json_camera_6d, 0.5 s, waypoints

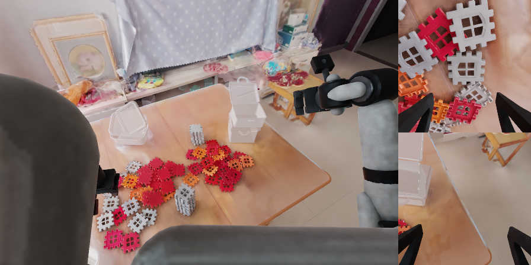R 339 -93 592, 14 -5 99, 98 -15 -15, 89. L -309 203 651, -1 70 72, -99 10 -11, 66. Base. Camera 681, 0 -69 -72
{"right": {"position": [0.339, -0.093, 0.592], "rotation": [-0.159, -0.987, -0.031, 0.977, -0.153, -0.147], "gripper": 0.089}, "left": {"position": [-0.309, 0.203, 0.651], "rotation": [0.146, 0.708, -0.690, -0.989, 0.098, -0.108], "gripper": 0.066}, "base": [0.000, 0.000, 0.000]}

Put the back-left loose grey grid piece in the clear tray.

{"right": {"position": [0.339, -0.093, 0.592], "rotation": [-0.159, -0.987, -0.031, 0.977, -0.153, -0.146], "gripper": 0.089}, "left": {"position": [-0.311, 0.242, 0.687], "rotation": [0.146, 0.710, -0.689, -0.989, 0.103, -0.104], "gripper": 0.068}, "base": [0.000, 0.000, 0.000]}
